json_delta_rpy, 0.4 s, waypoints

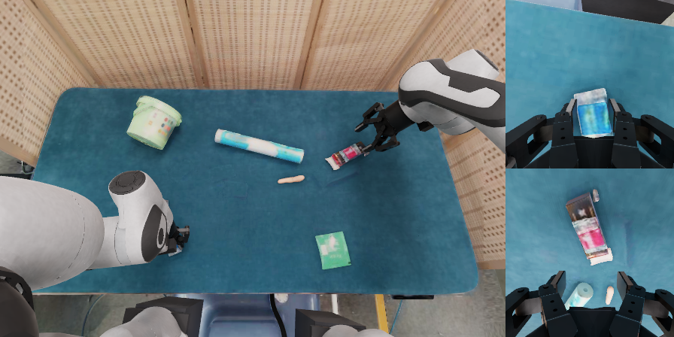R 585 -295 126, -12 43 -90, -97 -25 0, 60. L 232 243 26, -26 -7 -96, -27 96 0, 35. Camera 166 16 846, 37 2 -93, 9 -100 2

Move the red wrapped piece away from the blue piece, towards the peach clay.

{"right": {"position": {"x": 0.0, "y": -0.1, "z": 0.0}, "rotation": {"roll": 0.1, "pitch": 0.1, "yaw": -0.1}}, "left": {"position": {"x": 6.5, "y": 3.5, "z": 28.9}, "rotation": {"roll": 0.5, "pitch": -0.3, "yaw": 3.3}, "grip": 0.71}}
